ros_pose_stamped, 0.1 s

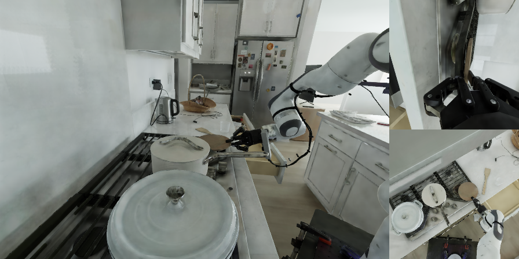R 600 -121 63, 76 55 -33, 26 21 94, 14. Camera 196 586 426, 63 -69 -35, -73 -68 3
pose: {position: {x: 0.5997, y: -0.1211, z: 0.0628}, orientation: {x: 0.366, y: 0.730, z: 0.512, w: 0.265}}
gripper: {position: 0.0138}

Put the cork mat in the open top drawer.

pose: {position: {x: 0.5870, y: -0.1406, z: 0.1029}, orientation: {x: 0.376, y: 0.731, z: 0.508, w: 0.257}}
gripper: {position: 0.0006}
